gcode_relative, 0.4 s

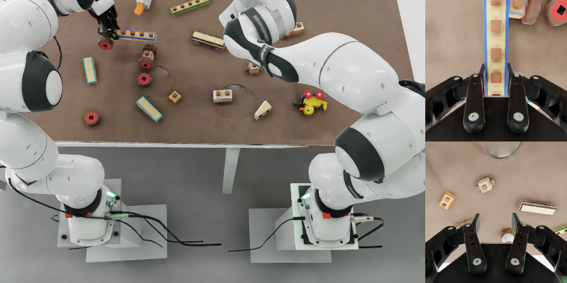R 458 -127 192, 22 -5 -97, 18 98 -1, 55. L 542 324 102, -3 -18 -98, -100 7 2, 32. Camera -275 -21 1153, 36 0 -93, 1 -100 0

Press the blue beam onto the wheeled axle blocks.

T1 G91 G1 X0.0 Y0.0 Z0.0 A0.0 B0.0 C0.0 S56.0
T2 G91 G1 X-3.7 Y11.5 Z-16.0 A-2.1 B-0.3 C-3.9 S0.0
